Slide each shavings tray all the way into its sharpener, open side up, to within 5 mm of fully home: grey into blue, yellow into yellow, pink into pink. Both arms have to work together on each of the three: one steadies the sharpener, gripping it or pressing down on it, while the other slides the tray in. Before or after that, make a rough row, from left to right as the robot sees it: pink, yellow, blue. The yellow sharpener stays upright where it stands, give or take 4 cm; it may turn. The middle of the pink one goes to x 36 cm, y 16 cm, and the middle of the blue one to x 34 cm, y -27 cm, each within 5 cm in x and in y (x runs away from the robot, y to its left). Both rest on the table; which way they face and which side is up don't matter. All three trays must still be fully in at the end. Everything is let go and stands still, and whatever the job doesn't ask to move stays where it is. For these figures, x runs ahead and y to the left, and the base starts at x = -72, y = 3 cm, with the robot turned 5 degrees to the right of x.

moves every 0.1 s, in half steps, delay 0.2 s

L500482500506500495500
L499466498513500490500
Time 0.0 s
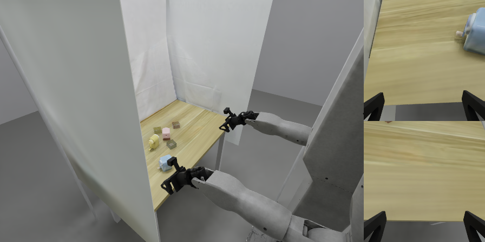C534 R575680507443561555559485579089e690647409 L487682390435565539561515578089e612647307 E500544

L498446497516498488500
L496440495516498488500
L500462503511500492500
L498490501
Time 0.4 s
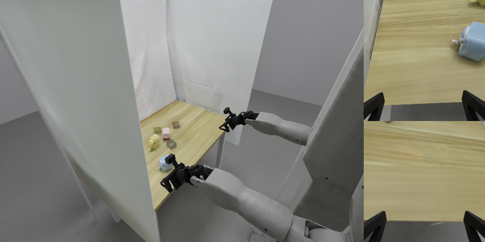C534 R574679507443561555559485579089e690647409 L487673389439565545562503579089e612647307 E500544

L499504498
L499506498
L500506500
L500504500
hold
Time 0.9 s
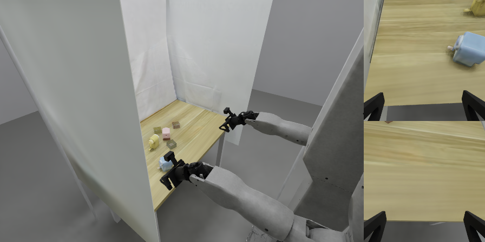C534 R574679507443561555559485579089e690647409 L487670389439564547562502578089e612647307 E500544

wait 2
B505500499
B510499499
B515499500
B518499500
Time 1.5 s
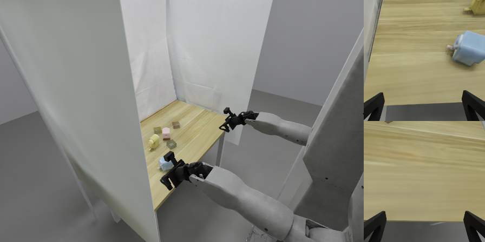C534 R574680507443561555559485579089e690647409 L487671390440565547562501578089e611647308 E500544

B519498500
B519498500
B519497500
B519497500
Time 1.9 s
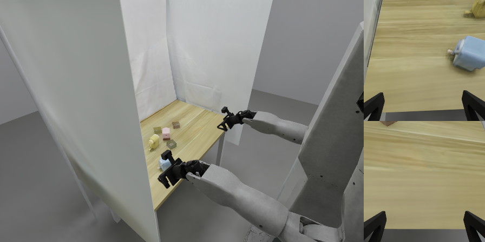C534 R571680510443561555559485579089e687647412 L484671392440565547562501578089e608647310 E500544

B519497500
B519498500
B519498500
B519498500
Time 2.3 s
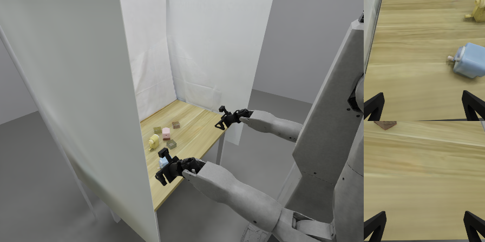C534 R568680513443561555559485579089e683647415 L480671396440565547562501578089e605647314 E500544

B519497500
B519497500
B519497500
B520497500
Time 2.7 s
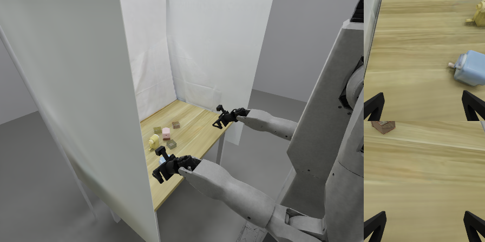C534 R564680516443561555559485579089e680647418 L477671399440565547562501579089e601647317 E500544

B520498500
B520498500
B519498500
B519497500
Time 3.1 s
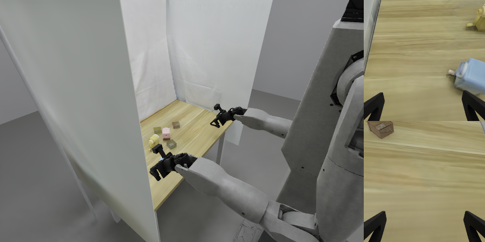C534 R560680519443561555559485579089e676647421 L473671402440565547562501579089e598647320 E500544

B519497500
B519497500
B519497500
B519497500
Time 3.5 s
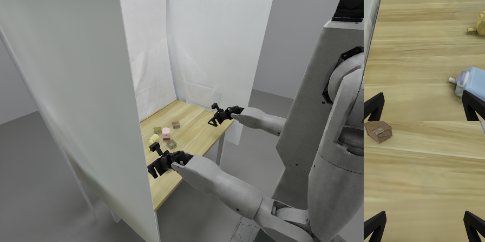C534 R557680523443561555559485579089e673647425 L469671405440565547562501579089e594647323 E500544

B519498500
B519498500
B519498500
B519497500
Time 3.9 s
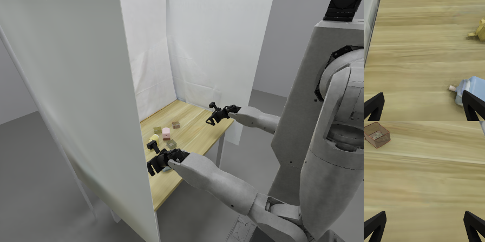C534 R553680526443561555559485579089e669647428 L466671408440565547562501579089e590647326 E500544

B519497500
B519497500
B519497500
B519498500
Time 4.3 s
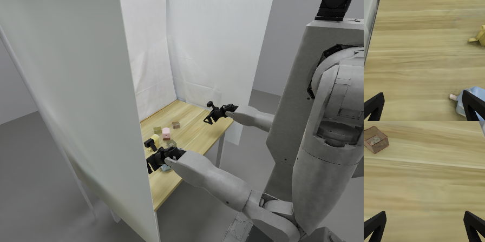C534 R549680529443561555559485579089e665647431 L462671411440565547562501579089e587647330 E500544

B519498500
B519498500
B519497500
B519497500
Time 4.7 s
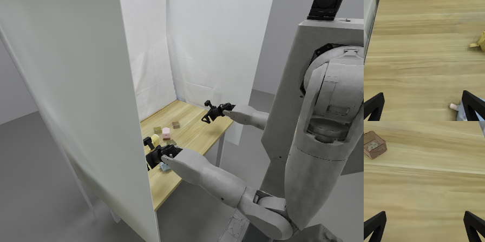C534 R546680532443561555559485579089e662647434 L459671415440565547562501579089e583647333 E500544

B519497500
B520497500
B520498500
B520498500
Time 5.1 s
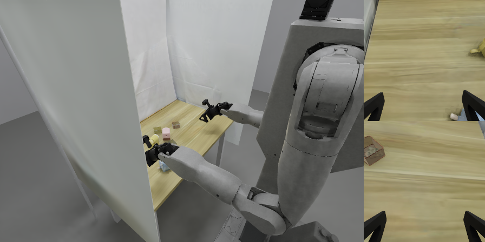C534 R542680536443561555559485579089e658647438 L455671418440565547562501579089e579647336 E500544

B519498500
B519497500
B519497500
B519497500
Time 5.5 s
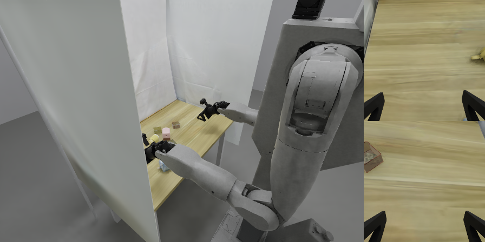C534 R538680539443561555559485579089e654647441 L451671421440565547562501579089e576647339 E500544

B519497500
B519497500
B519498500
B519498500
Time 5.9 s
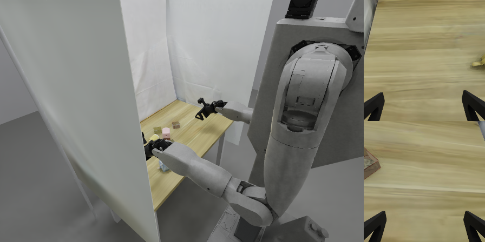C534 R535680542443561555559485579089e651647444 L448671424440565547562501579089e572647342 E500544

B519498500
B519497500
B519497500
B519497500
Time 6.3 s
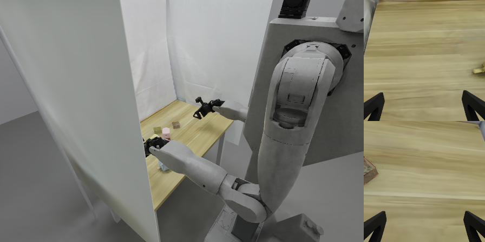C534 R531680545443561555559485579089e647647447 L444671427440565547562501579089e569647346 E500544

B519497500
B519498500
B519498500
B519498500
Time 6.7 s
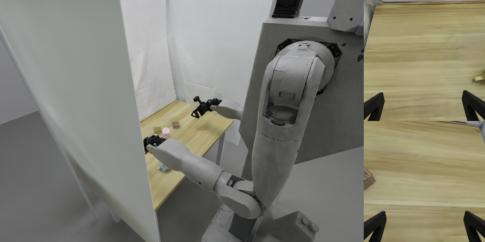C534 R528680548443561555559485579089e644647450 L441671431440565547562501579089e565647349 E500544

B519497500
B519497500
B519497500
B520497500
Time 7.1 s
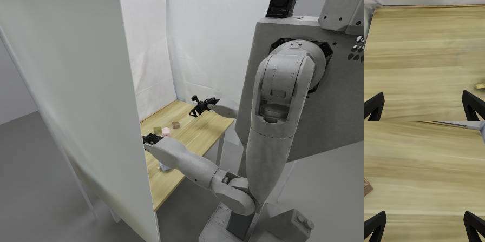C534 R524680551443561555559485579089e640647453 L437671434440565547562501579089e562647352 E500544

B520497500
B520498500
B514498500
B509498500
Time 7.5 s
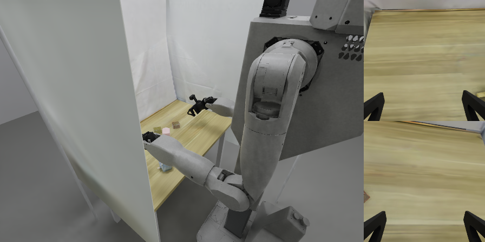C534 R521680555443561555559485579089e637647456 L433671437440565547562501579089e558647355 E500544

hold
hold
hold
hold
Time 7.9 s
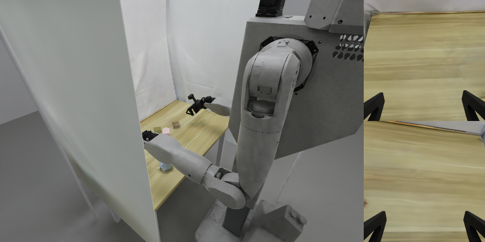C534 R519679556443561555559485579089e635647458 L431671439440565547562501579089e556647357 E500547

E500600
E500600
E500554
E500509
hold
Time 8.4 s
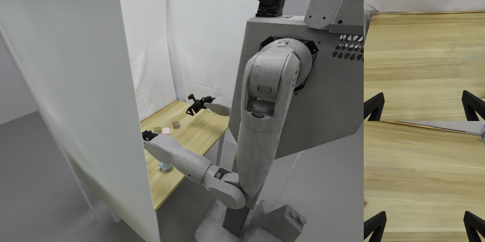C534 R519679556443561555559485579089e635647458 L431671439440565547562501579089e556647357 E500563

hold
R485494474497494502491 L524502495500508500491
R472490446494488502491 L548504491500518500491
R473490451494488502500 L546508485498516501495
R475490451496490501500 L543510477497516502500
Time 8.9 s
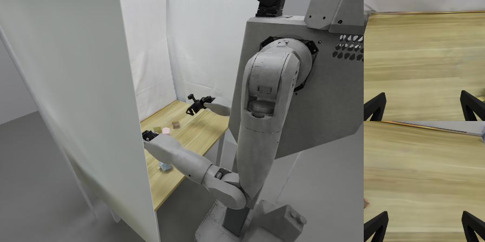C534 R516678553441561552557486581080e635647458 L436670440443565551567499575080e557646354 E500564

R476488448496490501500 L549506483498518501500
R465486434494486502500 L556500485500522503500
R476492455496490501500 L538506484498514501500
R480490460496490501500 L544508485497516500500
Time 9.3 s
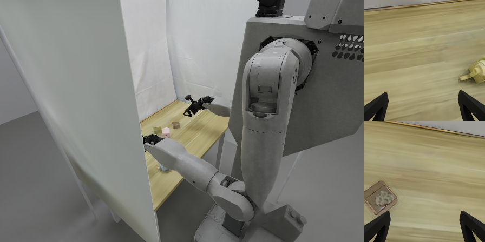C534 R511677543437562546551489585080e635647457 L444671438449564557574500567080e559645344 E500564

R474488449496488501500 L556504485498522501500
R468486441494488502500 L560502487501524502500
R474490449494490502500 L554510479498518501500
R482490466496492501500 L548508484498516501500e498474438
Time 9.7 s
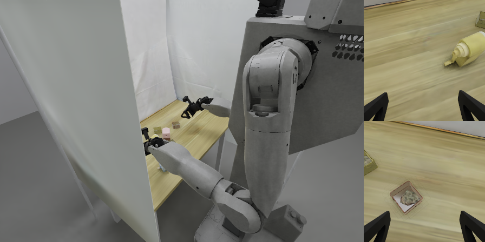C534 R506675533433563538544492590080e635647456 L454671436457564563582500557080e561642333 E500564

R484492469496494501500 L544504489498516501500e495476444
R485494474496494501500 L533502487498514501500
R492494486 L514500489498506501500
R495494496 L515500494498506501500
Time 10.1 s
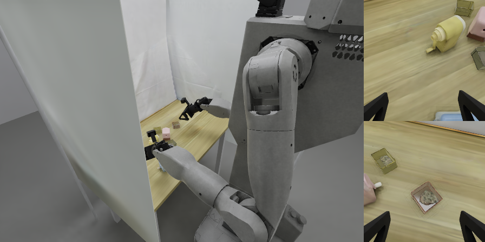C534 R503674526431564533539495592080e635647455 L464673434465564568588499547080e562638323 E500564

R497496500497500502500 L516500495500508503500
L515500494500508503500
L517504492498506501500
R500500500498500501500 L516502495498506501500
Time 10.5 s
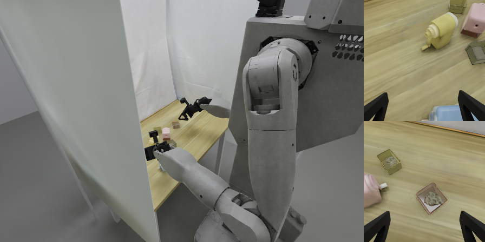C534 R502674524430564531538497593080e635647455 L466673433467564570590500543080e562636319 E500564

R500500500497500502500 L518500497498506501500
L515500496498506501500
L508500497
L503502498
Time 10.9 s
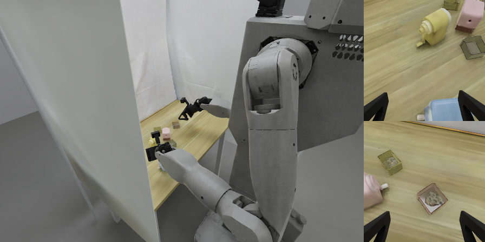C534 R502673525429564530538498593080e635647455 L469673432470564570592500540080e562635317 E500564

hold
hold
hold
hold
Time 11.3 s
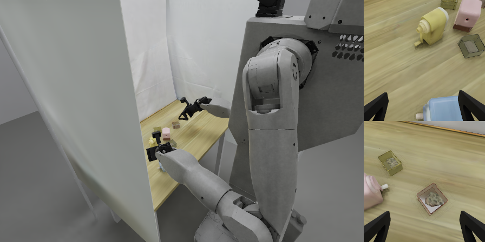C534 R502673525429564530538499593080e634647455 L470673432470564571592500539080e562635316 E500564

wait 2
B506498500
B510496500
B515494500
B517493500
B518493500
B518493500
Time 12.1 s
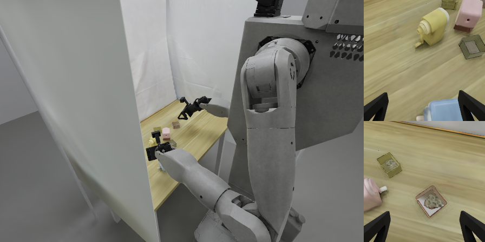C534 R500673526429564530538499593080e633647457 L469674433470564570592500539080e561634317 E500564

B514494500
B509496500
B505497500
hold
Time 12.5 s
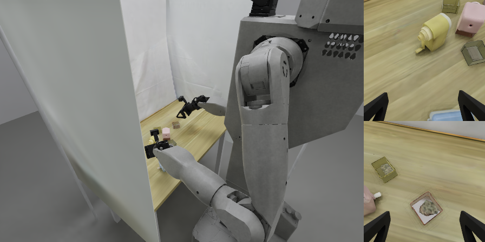C534 R498673530429564530538499593080e631647460 L466673438470564571592500539080e558634321 E500564

hold
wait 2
R499498498e506500511
Re519498535
R499502496e524496545
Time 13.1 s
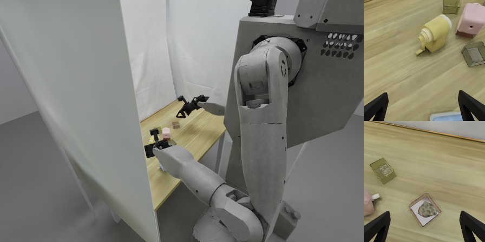C534 R497673530429564529538500592080e631647462 L466673438470564571592500539080e558634321 E500564

R504500509e517496532
R506498511
hold
R499500496
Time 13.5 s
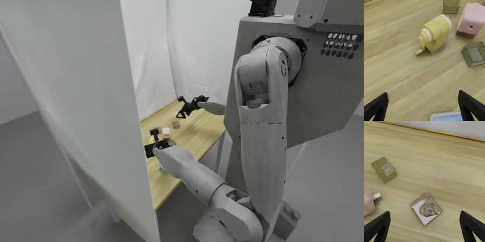C534 R498674530429564530538499593080e633647466 L466673438470564571592500539080e558634321 E500564

R498500494
hold
hold
hold
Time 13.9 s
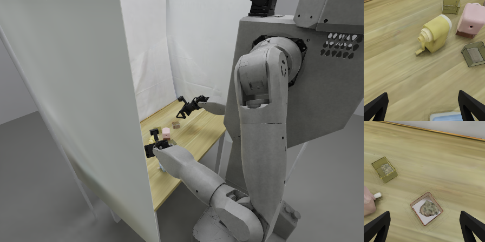C534 R498674530429564529537500593080e634647467 L466673438470564571592500539080e558634321 E500564

hold
R495502471500492500500 L499504473503500500493
R492504440501484502500 L500506447503500500493
R495504444501486502500 L503512445
R501510449500486500500 L508516444
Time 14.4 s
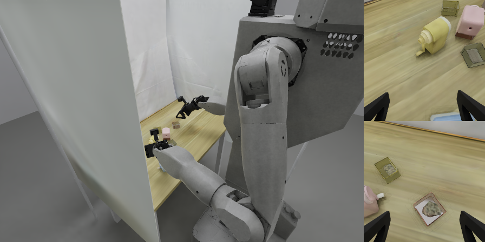C534 R496673526427563527535500594080e634647467 L466673436470563572592501538075e559634320 E500564

R499510443500484500500 L510514440
R497508430501480502500 L503512428502500499500
R499506456501488502500 L505512451
R500508457502488499500 L508512458
